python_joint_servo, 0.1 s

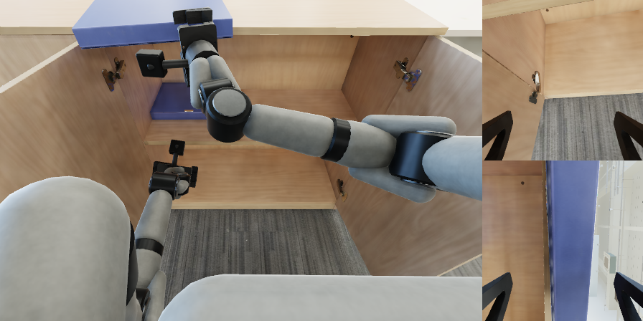R joints -47 5 -66 -105 -58 60 -19, 586 170 14, 94 35 0, 0 0 100, 89. L joints 7 14 1 -98 1 40 -1, 584 279 -420, 73 11 -67, -1 -98 -18, 89. Torso joints 381. Base. Camera 67 61 208, 67 0 -74, 1 -100 0
right.servo_j([-0.822, 0.092, -1.155, -1.839, -1.020, 1.044, -0.331])
right.gripper.move(0.089)
left.servo_j([0.118, 0.245, 0.015, -1.703, 0.011, 0.694, -0.014])
left.gripper.move(0.089)
torso.move(0.381)
base.move(0.000, 0.000, 0.000)

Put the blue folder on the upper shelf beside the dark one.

right.servo_j([-0.824, -0.015, -1.109, -1.688, -1.017, 0.995, -0.322])
